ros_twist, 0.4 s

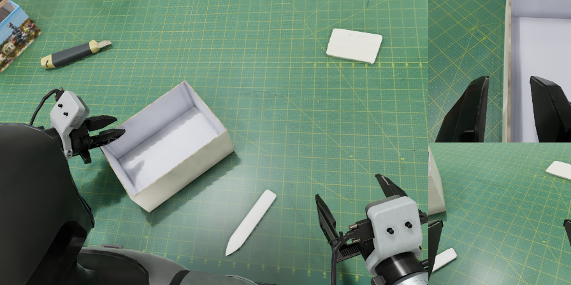R 172 -276 167, 87 40 -28, 39 -92 -7, 82. L 292 126 100, 55 -62 -56, -74 -67 1, 27. Camera 8 -199 694, 39 20 -90, 11 -98 -17

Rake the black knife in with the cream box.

right_twist: {linear: {x: 0.000, y: 0.000, z: 0.000}, angular: {x: 0.00, y: 0.00, z: 0.00}}
right_gripper: {position: 0.082}
left_twist: {linear: {x: 0.000, y: 0.000, z: -0.022}, angular: {x: 0.01, y: -0.01, z: 0.01}}
left_gripper: {position: 0.000}
